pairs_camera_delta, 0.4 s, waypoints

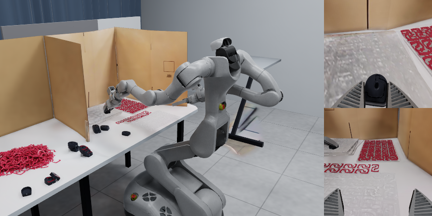R 116 -39 2101, -73 22 64, 59 -25 77, 119. L -395 15 2170, -44 39 81, 82 -20 54, 37. Base. Camera 818, 0 -94 -34

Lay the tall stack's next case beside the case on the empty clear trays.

R: position x=+0 y=+0 z=+0 | L: position x=+6 y=-15 z=-24 rotation rx=+0.6 ry=-0.4 rz=+0.5 grip=+19 | base forward=+0 left=+0 turn_left=+0.0
